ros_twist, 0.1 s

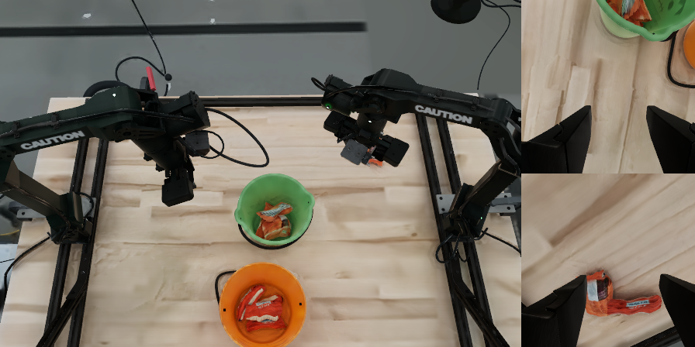R 151 -213 140, 1 -4 -100, 56 83 -2, 50. L 51 157 231, -9 -31 -95, -98 -16 14, 36. Camera -288 21 1040, 39 0 -92, -1 -100 0

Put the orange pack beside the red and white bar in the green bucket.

right_twist: {linear: {x: 0.043, y: -0.083, z: -0.089}, angular: {x: -0.03, y: 0.04, z: 0.18}}
right_gripper: {position: 0.050}
left_twist: {linear: {x: 0.000, y: 0.000, z: 0.000}, angular: {x: 0.00, y: 0.00, z: 0.00}}
left_gripper: {position: 0.036}
